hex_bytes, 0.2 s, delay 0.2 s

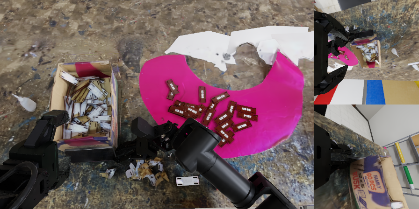R -152 729 128, -83 52 -18, -3 28 96, 14. L -206 464 134, 5 79 61, 7 -61 79, 95. Camera 748, 0 91 42, 100 0 0

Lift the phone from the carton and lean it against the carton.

8117EF6C9800800800D36800800800800800800000
